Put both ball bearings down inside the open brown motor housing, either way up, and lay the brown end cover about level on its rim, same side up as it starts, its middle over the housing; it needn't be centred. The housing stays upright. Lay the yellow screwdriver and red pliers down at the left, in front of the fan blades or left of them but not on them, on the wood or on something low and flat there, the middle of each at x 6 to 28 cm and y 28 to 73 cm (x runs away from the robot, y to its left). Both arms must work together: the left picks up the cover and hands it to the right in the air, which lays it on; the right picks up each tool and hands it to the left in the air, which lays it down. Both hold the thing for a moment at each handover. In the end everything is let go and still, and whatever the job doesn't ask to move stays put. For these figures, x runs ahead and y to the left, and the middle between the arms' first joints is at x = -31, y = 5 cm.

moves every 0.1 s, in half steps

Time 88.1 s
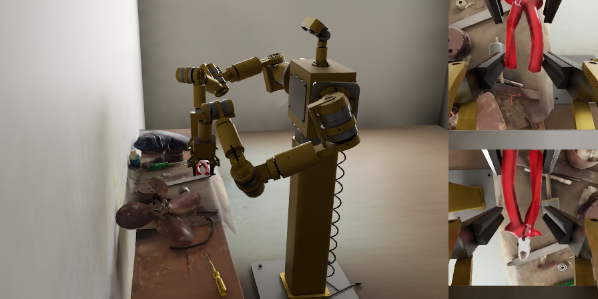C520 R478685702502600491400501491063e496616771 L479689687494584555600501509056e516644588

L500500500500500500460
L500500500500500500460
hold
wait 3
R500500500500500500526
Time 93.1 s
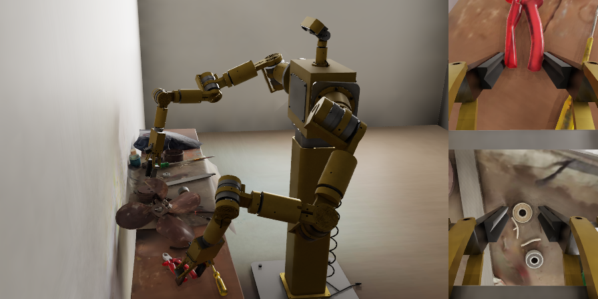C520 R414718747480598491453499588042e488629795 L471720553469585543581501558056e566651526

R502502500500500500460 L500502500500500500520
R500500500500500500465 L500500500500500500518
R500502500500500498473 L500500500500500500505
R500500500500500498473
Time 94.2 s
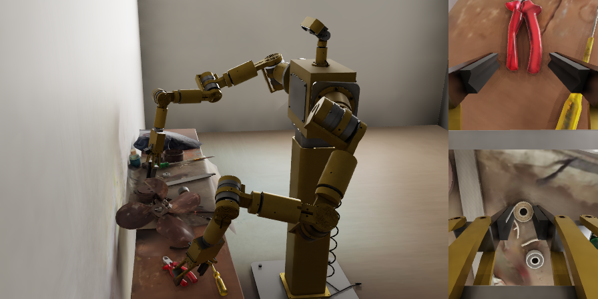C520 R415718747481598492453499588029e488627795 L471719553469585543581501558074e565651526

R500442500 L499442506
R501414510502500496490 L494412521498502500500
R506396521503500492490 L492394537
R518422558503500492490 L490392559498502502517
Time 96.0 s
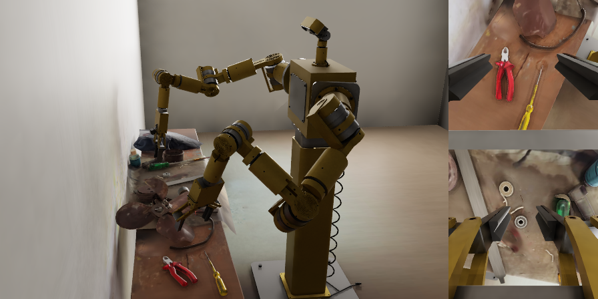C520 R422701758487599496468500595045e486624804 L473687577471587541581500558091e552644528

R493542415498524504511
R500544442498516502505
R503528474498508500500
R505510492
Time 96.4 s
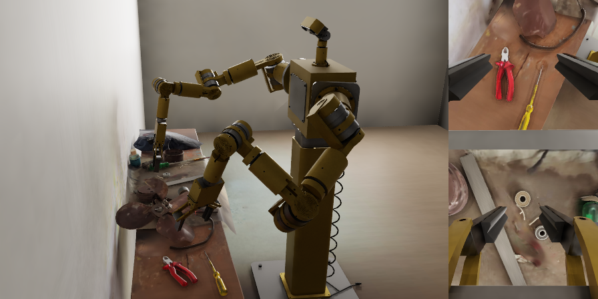C520 R421707748485599496478500597052e488625794 L473687577471587541581500558091e552644528

hold
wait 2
R488520497500500502496
R475538491
R479546494
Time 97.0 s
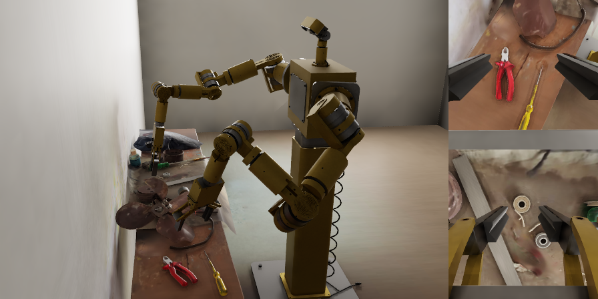C520 R417713748484599496478500598049e488624792 L473687577471587541581500558091e552644528

R483540490500500502500
R491532491e504498484
R498528496
R500520500
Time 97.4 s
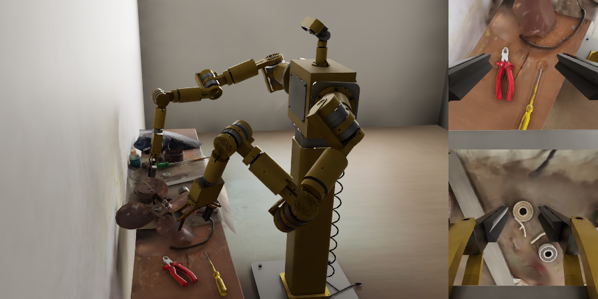C520 R415719746483598496478500598048e489623788 L473687577471587541581500558091e552644528

R502512498
R502506500500500500460
R502502500500500500460
R500500500500500500465
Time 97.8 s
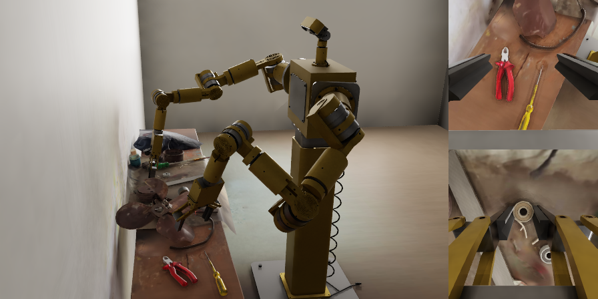C520 R415720746483598496478500597029e489623788 L473687577471587541581500558091e552644528

R500500500500500500472
R500500500500500500472
R500500500500500500472
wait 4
R500478502
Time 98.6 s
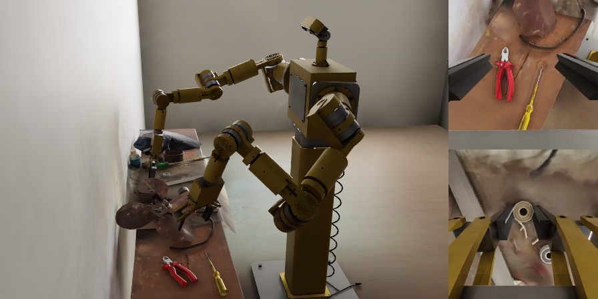C520 R416720746483598496478500597029e489623788 L473687577471587541581500558091e552644528

R500456502
R497444506
R497434508
R497442508
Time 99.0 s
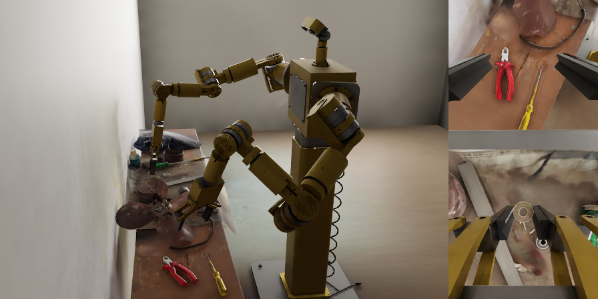C520 R417710747484599496478500597029e488621790 L473687577471587541581500558091e552644528

R497454506
R498476504
R496492502
hold
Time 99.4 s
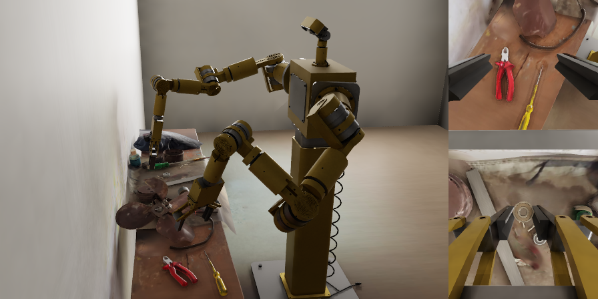C520 R416704748483598496478500597029e487620793 L473687577471587541581500558091e552644528

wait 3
R510498523500496498490 L502496516
R519498546500494496490 L505492533
R528500581503494494490 L505488551498502500500
R534502600505490492490 L506484561
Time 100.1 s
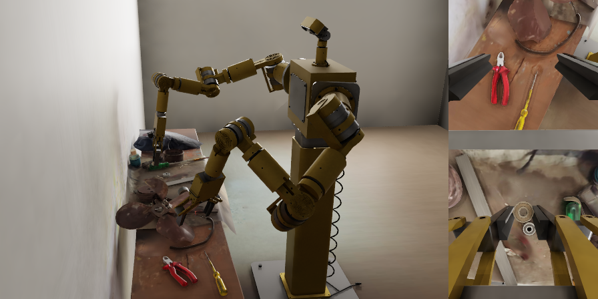C520 R421702758487599496472501596029e486624803 L474685585472587540581500558091e549644530

R536502616505488492490 L507480573498504500500
R540500623505490492490 L510478581
R541500627505490492490 L509476589498504502500
R542500625505490492490 L509476589
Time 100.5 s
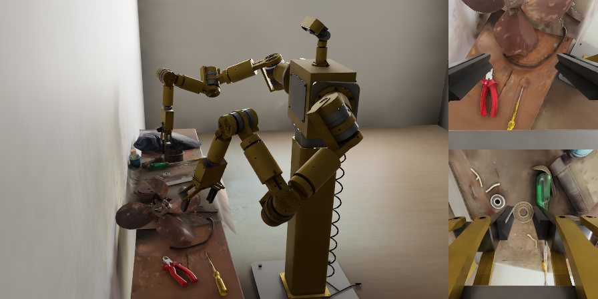C520 R430702781493600497463500593029e487629824 L476681601473588539582500557091e541644537

R543500627505490492490 L509476587500506502500
R544498625505490490490 L508478581500506500500
R537498610505492492490 L507482567
R532498598505492494490 L506482561498504502500
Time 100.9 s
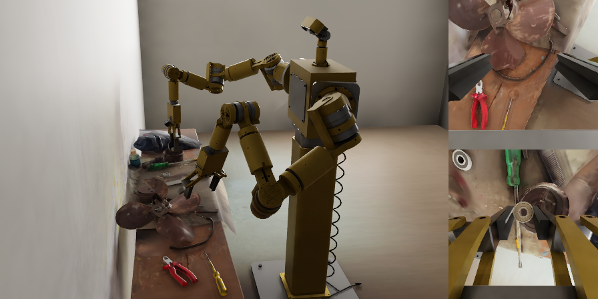C520 R439701804499600499455500589029e491629841 L478677616474588539583500556091e532643545

R527500575503494494490 L503488545
R520500558502496496490 L502490538
R509500531 L502494520
R503500510 L501496506
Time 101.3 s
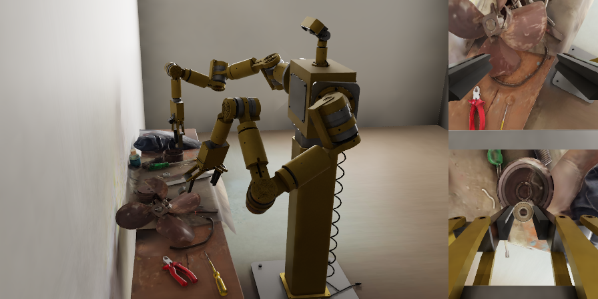C520 R442701814501600501453500588029e494628848 L478676622474588539584501555091e528642549

hold
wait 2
R475508489
R452514479
R449524469
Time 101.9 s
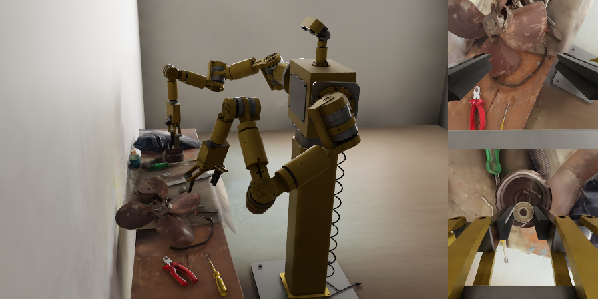C520 R436704811501600501452500588029e492628844 L478676622474588539584501555091e528642549

R453536469
R478544480
R497550490
R504546498
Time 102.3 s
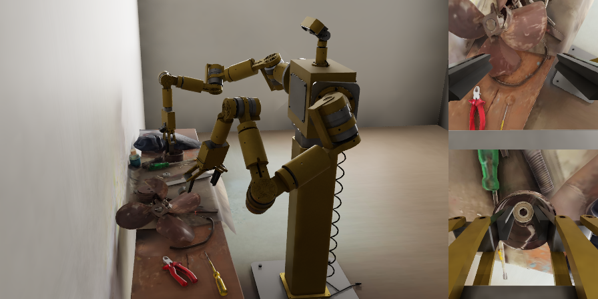C520 R431712808501600500452500588029e490630838 L478676622474588539584501555091e528642549

R504538500
R502522500
R502514500
R502506500500500500514
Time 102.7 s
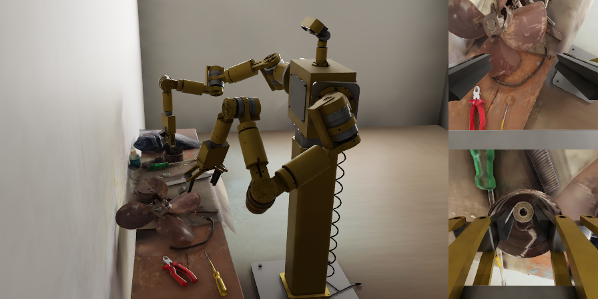C520 R431717808501600500452500588029e491632838 L478676622474588539584501555091e528642549

R502502500500500500509
R500502500500500500508
hold
hold
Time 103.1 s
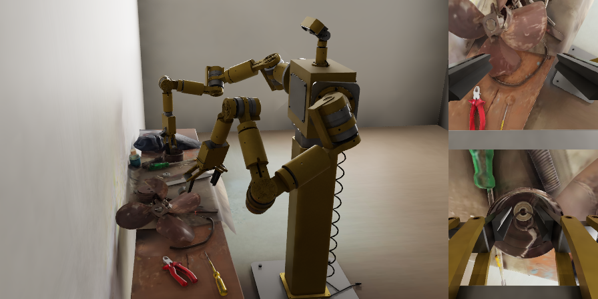C520 R432717808501600500453500588037e491632838 L478676622474588539584501555091e527642550

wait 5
R504478502 L491504527502496502500
R508458505 L485506553504490502500
R511440511 L481510585504488504500
R513428511 L473510606503484506500
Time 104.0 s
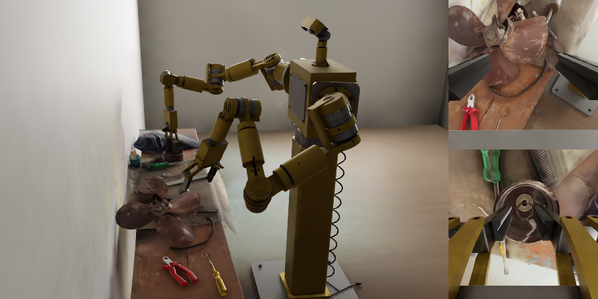C520 R435708809502600501452501588037e491629839 L473677634467587538577502563091e524644558

R505424488500506502516 L472512622505484509500
R498426464500508502516 L473512630507484509500
R496456425500506500511 L474514632505482507500
R496486401500506500500 L472514632505482509500
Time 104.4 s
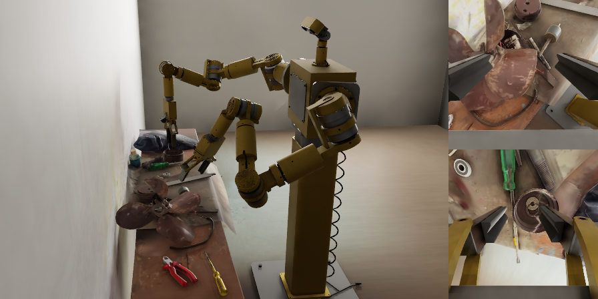C520 R434697800502600501458500591052e488624833 L466679659456582536566503575091e519647578

R501502388498504500500 L469518631505482509500e496518614
R503508390498504500500 L467524627505482507500
R505518396500504500500 L458540614507482507500
R506524398500504500500 L445556601507480509500
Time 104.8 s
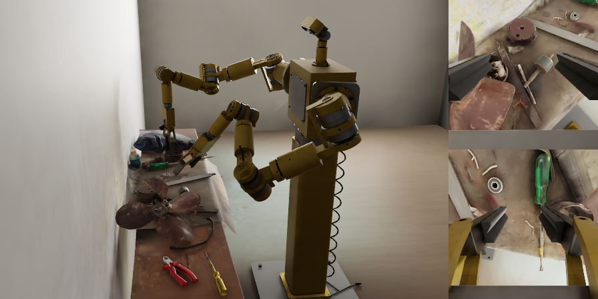C520 R435700779502600501463500593052e485625818 L455685683445577532553502585091e520649599

R511530415498504500500 L438572580505480509500
R509534427 L429584563503480508500
R507532448500502500500 L433582549503480506500
R508526461 L442574540504482504500
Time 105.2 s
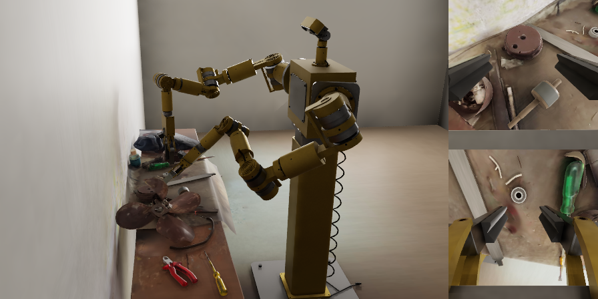C520 R436706766501600500465500594052e486627808 L440701696436572526539502592091e524652611

R504514478 L455556532504488504500
R505504492 L468542523502492502500e501486530
L483522510e494486516
L492502501
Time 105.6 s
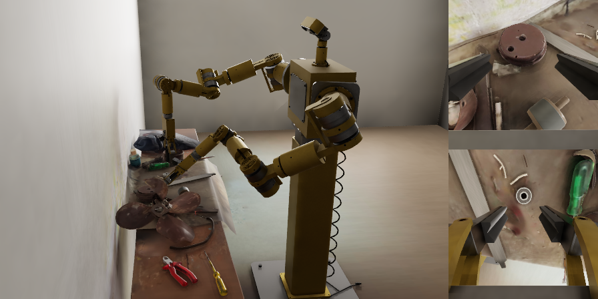C520 R437707764501600500465500594052e486627806 L434708699433571523534501594091e525651616

hold
hold
hold
R488520497500502500496 L484526502
R477540494 L467552507
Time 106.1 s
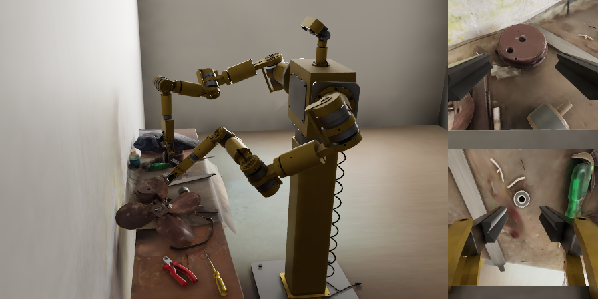C520 R434710764501600500466500594050e486627805 L431711700433570524534500594091e525651618

R481546492 L465554505
R485540490 L469544507
R493534493 L469526509
R499526494 L471510511e493470527
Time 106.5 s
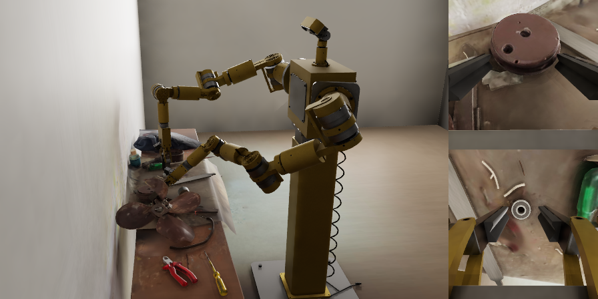C520 R431718763501600500466500594048e487627801 L425720702434571524534500594091e527649623

R500518498 L481500508e490472517
R502512498 L484494500
R502506500500500500460 L494498501500500502460
R502502498500500500460 L498498502500500500460
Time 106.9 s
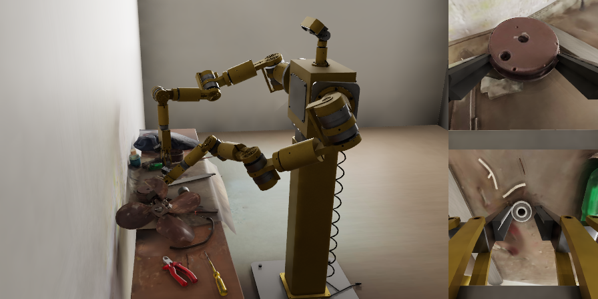C520 R431720763501600500466500594033e487628800 L422720702433571523534501594090e526646625

R500502500500500500465 L500500500500500500460
R500500500500500500472 L500498500500500500460
R500500500500500500472 L500502500500500500460
R500500500500500500472
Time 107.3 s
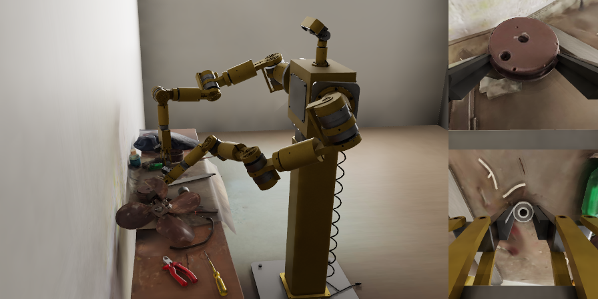C520 R431720763501600500466500594029e487628800 L422720703433571524534501594090e525646625

hold
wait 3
R500474498 L504474498500508500490
R500448500500498500490 L508446497500514500490
R496420504500496500490 L515424491500530500490
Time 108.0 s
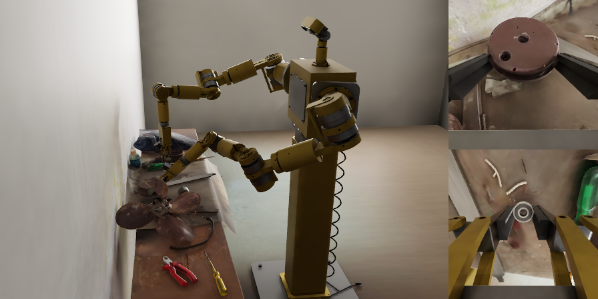C520 R433714763502600501465500594029e486626802 L425713703436571529543502590090e522645618

R495402510500494500490 L525414490500546500490
R501422548498492502490 L537426490502548500490
R509448591500492502490 L549436495502548500490
R512484624502494502490 L562452504502548500490e476468419
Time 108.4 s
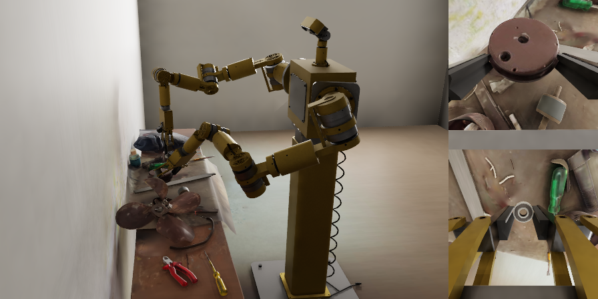C520 R434699774502600500459501591029e485623813 L436699705452571551574501567090e515641598

R513502626500494502490 L563462510502548500490
R517512630502496500490 L571472513500550502490
R517512626502496500490 L577474518500548500490
R517510612 L580476520502546498490
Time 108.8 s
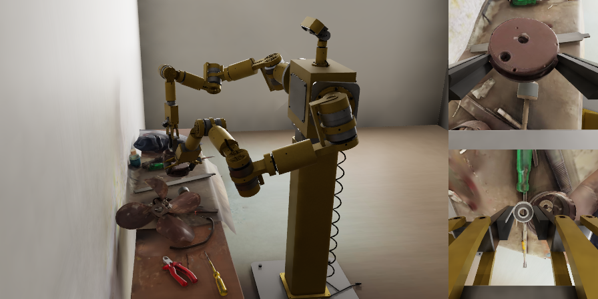C520 R437700798501600499455501589029e489628835 L454694709475571566594501534090e512635590

R516508604502498500490 L576474522502546500490
R510506577 L559482516500536500490
R508504557502498500490 L545482515500526498490
R505502531 L523488510500514500490
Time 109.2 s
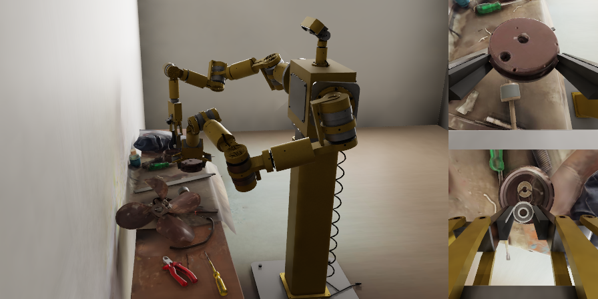C520 R440701812501600500453500588029e493628846 L466691712493571570600501510090e511632591

R501502512 L504494504
hold
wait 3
R498524500
R496548502
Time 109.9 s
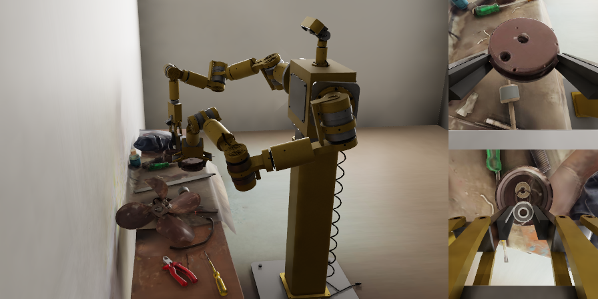C520 R439704813500600500452500588029e494629847 L466690713493571570600501509090e511631591

R502556502
R504556500
R504544502
R504536502
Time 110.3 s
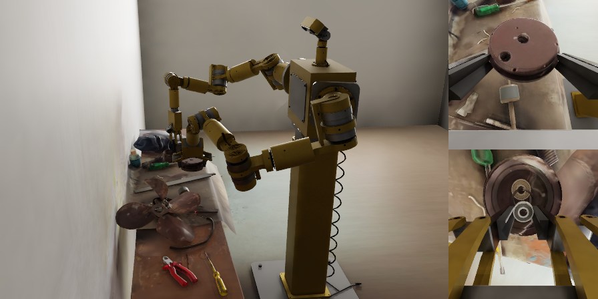C520 R439714813501600500453500588029e495633847 L466690713493571570600501509090e511631591

R504524500
R504514500
R500506500500500500514
R500502500500500500509
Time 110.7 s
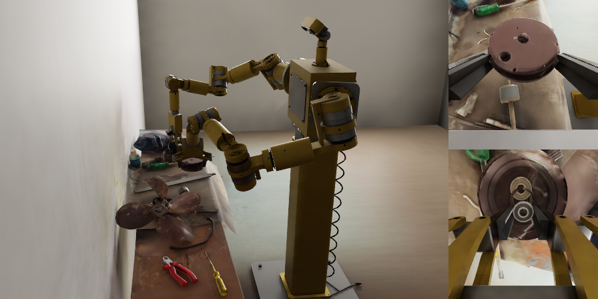C520 R439717813501600500453500588033e496635847 L466690713493571570600501509090e511631591

R500500500500500500508
hold
hold
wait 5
R494470497
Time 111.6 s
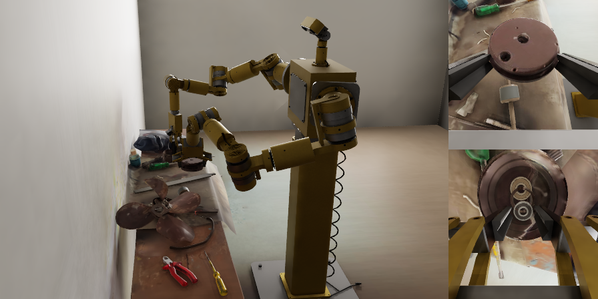C520 R439716813501600500453500588037e496634847 L466690713493571570600501509090e511631591

R488440495
R484408484491490505500
R484390478485480509500
R503416446479468512540
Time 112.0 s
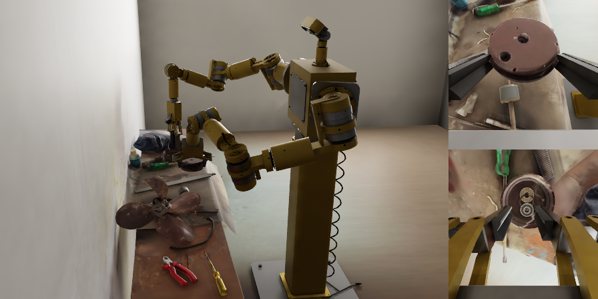C520 R438698808498600492443505582042e494628848 L466690713493571570600501509090e511631591

R525446408472460515540
R541470398472460515540
R546478388472458515524
R548482382474458515512
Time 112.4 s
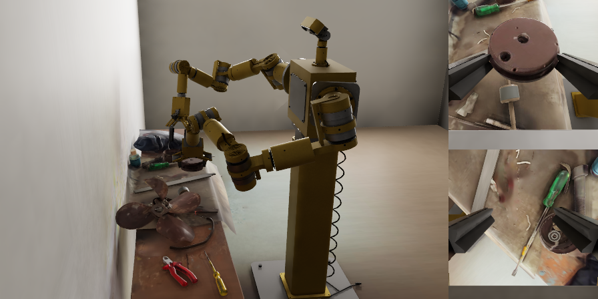C520 R445690784493595469419512558089e497631853 L466690713493571570600501509090e511631591

R548482384475460513500
R547480378473458513500
R546482380473458513500e503542474
R547486374473458513500e504550462
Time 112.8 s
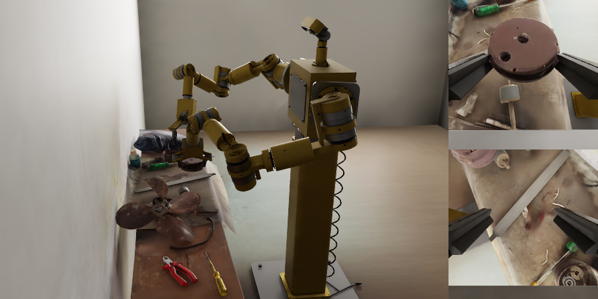C520 R454686759495586449404511527090e499638850 L466690713493571570600501509090e511631591

R547492370473458513500
R543500378473460511500
R538504387475464510500
R531506415481474506500
